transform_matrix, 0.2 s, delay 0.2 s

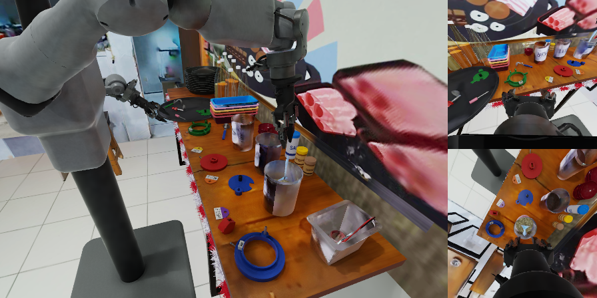R 610 -284 258, 13 -13 -98, 82 58 3, 43. L 295 341 114, 77 -20 -60, -25 -97 0, 89. Camera 266 -771 590, 25 81 -53, 96 -29 -1
right matrix: -0.563 0.816 0.126 0.610 0.806 0.577 -0.132 -0.284 -0.181 0.027 -0.983 0.258; gripper: 0.043
left matrix: 0.582 -0.252 0.773 0.295 -0.151 -0.968 -0.202 0.341 0.799 0.001 -0.601 0.114; gripper: 0.089

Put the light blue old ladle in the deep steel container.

right matrix: -0.562 0.819 0.117 0.611 0.808 0.574 -0.134 -0.292 -0.177 0.019 -0.984 0.209; gripper: 0.044
